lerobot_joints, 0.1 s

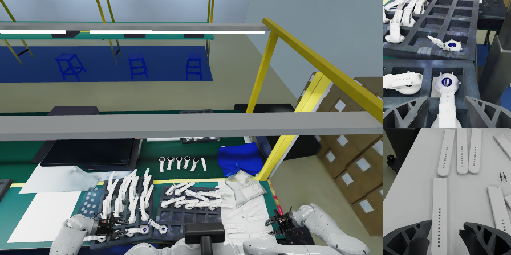R joints -64 10 17 -87 36 -45 59, 188 -417 60, -5 65 -76, 100 10 1, 33. L joints -4 16 34 -86 -47 -33 -79, 205 388 106, 9 -80 -60, -99 -12 0, 34. Camera -82 51 1178, 71 -3 -71, -3 -100 1
{"right_j1.pos": -64.1, "right_j2.pos": 9.5, "right_j3.pos": 17.4, "right_j4.pos": -87.0, "right_j5.pos": 35.9, "right_j6.pos": -44.7, "right_j7.pos": 59.3, "right_grip.pos": 42, "left_j1.pos": -3.5, "left_j2.pos": 15.7, "left_j3.pos": 33.7, "left_j4.pos": -85.6, "left_j5.pos": -47.3, "left_j6.pos": -32.8, "left_j7.pos": -79.4, "left_grip.pos": 43}

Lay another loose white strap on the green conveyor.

{"right_j1.pos": -65.0, "right_j2.pos": 10.0, "right_j3.pos": 17.8, "right_j4.pos": -86.9, "right_j5.pos": 35.5, "right_j6.pos": -44.8, "right_j7.pos": 59.6, "right_grip.pos": 43, "left_j1.pos": -3.5, "left_j2.pos": 15.7, "left_j3.pos": 33.7, "left_j4.pos": -85.6, "left_j5.pos": -47.3, "left_j6.pos": -32.8, "left_j7.pos": -79.4, "left_grip.pos": 43}
